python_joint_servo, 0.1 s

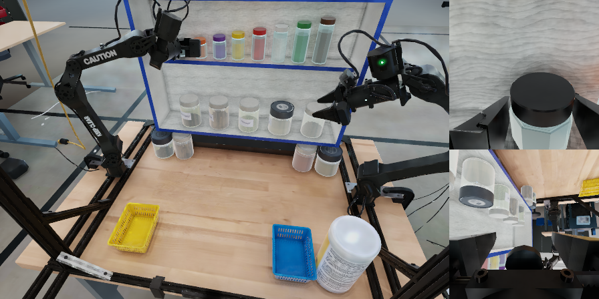R joints -16 40 66 -56 -1 0, 58 -252 349, 23 83 -50, -96 27 0, 80. L joints 23 80 91 -38 -65 -24, 265 216 443, 98 -1 -21, -1 -100 0, 47. Camera -604 -89 740, 74 14 -66, 16 -99 -2
right.servo_j([-0.282, 0.692, 1.144, -0.974, -0.012, 0.000])
right.gripper.move(0.080)
left.servo_j([0.401, 1.388, 1.589, -0.658, -1.134, -0.416])
left.gripper.move(0.047)

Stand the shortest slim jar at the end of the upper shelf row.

right.servo_j([-0.283, 0.707, 1.143, -0.973, -0.019, 0.000])
left.servo_j([0.405, 1.377, 1.549, -0.618, -1.128, -0.402])
left.gripper.move(0.027)
